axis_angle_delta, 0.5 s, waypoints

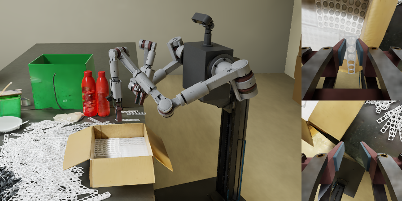R 397 -11 182, 35 22 -91, 37 -93 -8, 31. L 557 154 178, -3 9 -100, -3 -100 -8, 20. Camera 941 1678 839, -32 -88 -34, -94 34 0

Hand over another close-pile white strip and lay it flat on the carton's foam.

right position: 0.0 -0.4 -0.3; rotation: 0.02 0.50 -0.87 1.2; gripper: 3.2
left position: 1.6 7.0 -1.0; rotation: -0.33 0.45 -0.83 13.1; gripper: 1.8
